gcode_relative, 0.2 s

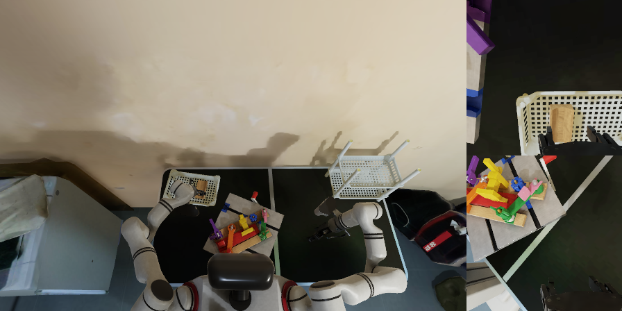R 265 -336 152, -1 33 -94, 67 -70 -26, 62. L 484 204 91, 34 -6 -94, 15 99 -1, 61. Camera -12 21 1329, 50 0 -87, 0 -100 0

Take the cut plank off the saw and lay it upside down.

M2
